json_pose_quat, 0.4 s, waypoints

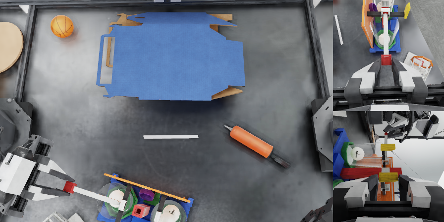R -253 37 139, 81 59 2, -3 -1 100, 32. L -134 217 138, -21 -68 -71, -95 30 0, 20. Camera -173 -7 781, 30 2 -95, 0 -100 -2
{"right": {"position": [-0.253, 0.037, 0.139], "rotation": [0.327, 0.312, 0.625, 0.637], "gripper": 0.032}, "left": {"position": [-0.134, 0.217, 0.138], "rotation": [0.309, 0.547, -0.745, 0.227], "gripper": 0.020}}

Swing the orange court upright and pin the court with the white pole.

{"right": {"position": [-0.253, 0.038, 0.135], "rotation": [0.322, 0.312, 0.628, 0.636], "gripper": 0.021}, "left": {"position": [-0.138, 0.206, 0.139], "rotation": [0.309, 0.545, -0.745, 0.228], "gripper": 0.007}}
